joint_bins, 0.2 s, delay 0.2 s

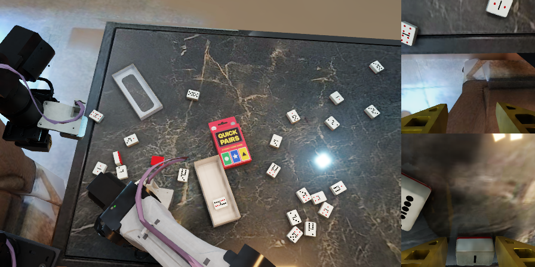R joints 69 118 78 -55 -7 61, 110 25 13, -14 -3 -99, 12 -99 1, 41. L joints -7 86 66 -70 0 71, 249 282 122, -1 1 -100, -98 -21 0, 41. Camera 96 -82 729, 36 10 -93, 28 -96 0

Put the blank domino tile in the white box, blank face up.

128 128 128 128 128 128 108 128 128 128 128 128 128 109
